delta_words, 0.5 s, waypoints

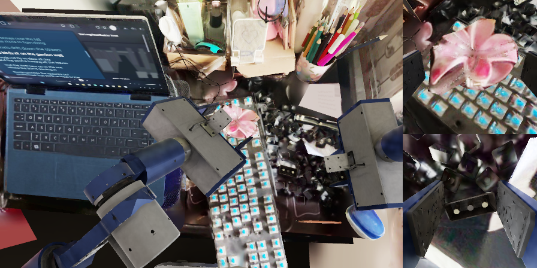R 245 562 99, -1 100 0, -6 0 100, 43. L 37 527 184, 47 75 47, 67 5 -74, 85. Camera 592, -3 95 30, 100 3 0

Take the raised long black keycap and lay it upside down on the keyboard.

R left 22 up 31 near 6 tipaway 7 ccw 6 tipleft 14 close 11 L up 8 near 29 tipnear 2 cw 6 tipright 10 open 1
